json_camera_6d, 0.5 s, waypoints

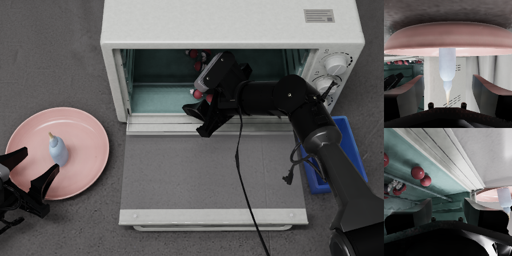R 11 -54 937, -68 -5 73, -51 75 -43, 50. L -280 64 900, 49 -56 67, -85 -46 24, 64. Camera 894, 1 -48 -87
{"right": {"position": [0.011, -0.054, 0.937], "rotation": [0.523, 0.664, 0.534, -0.507, 0.746, -0.431], "gripper": 0.050}, "left": {"position": [-0.280, 0.064, 0.900], "rotation": [-0.177, 0.688, 0.704, -0.852, -0.464, 0.240], "gripper": 0.064}}

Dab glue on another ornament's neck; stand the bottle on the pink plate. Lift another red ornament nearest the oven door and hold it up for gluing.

{"right": {"position": [0.015, -0.075, 0.988], "rotation": [0.534, 0.701, 0.471, -0.576, 0.711, -0.404], "gripper": 0.050}, "left": {"position": [-0.254, 0.031, 0.931], "rotation": [-0.179, 0.673, 0.717, -0.845, -0.479, 0.238], "gripper": 0.066}}
